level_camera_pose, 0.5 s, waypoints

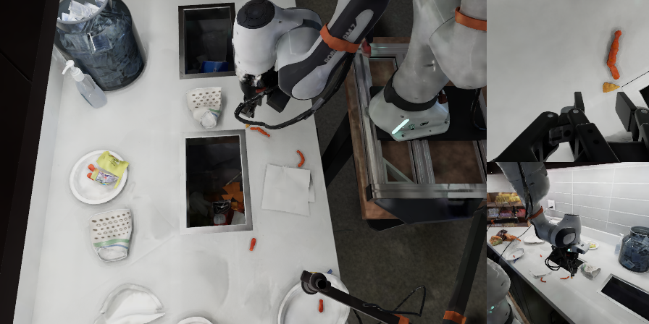R 30 839 479, 2 100 0, -50 1 -87, 39. Camera 904, 0 93 36, 100 0 0
R508710370502600500450501413039

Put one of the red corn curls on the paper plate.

R510709363500600500437500422038
